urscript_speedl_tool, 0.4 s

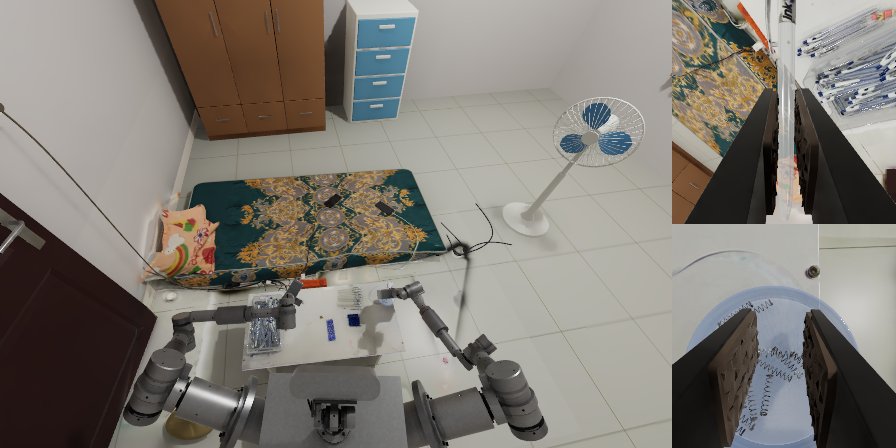R 301 1461 673, -4 90 44, 99 -1 11, 20. L -186 1192 532, -11 88 46, -51 35 -79, 7. Camera 1498, 1 79 62, 100 -1 0

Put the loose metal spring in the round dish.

speedl(in_tool([-0.010, 0.010, 0.016, 0.00, 0.00, 0.00]), a=5) # right
rq_move(195) # right
speedl(in_tool([0.000, 0.000, 0.000, 0.00, 0.00, 0.00]), a=5) # left
rq_move(243) # left
